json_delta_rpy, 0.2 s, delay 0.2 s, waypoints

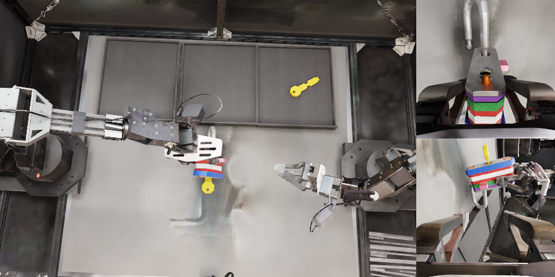R -21 -169 144, 20 91 -37, 14 35 93, 48. L 2 19 109, -7 -36 -93, -1 -93 36, 38. Camera -164 10 1061, 23 1 -97, 5 -100 0

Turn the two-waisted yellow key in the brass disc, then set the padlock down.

{"right": {"position": {"x": 1.0, "y": -0.3, "z": 0.0}, "rotation": {"roll": -0.1, "pitch": -0.1, "yaw": -0.3}, "grip": 0.93}, "left": {"position": {"x": -3.1, "y": -2.5, "z": -2.6}, "rotation": {"roll": 10.9, "pitch": 5.0, "yaw": 0.0}, "grip": 0.00}}
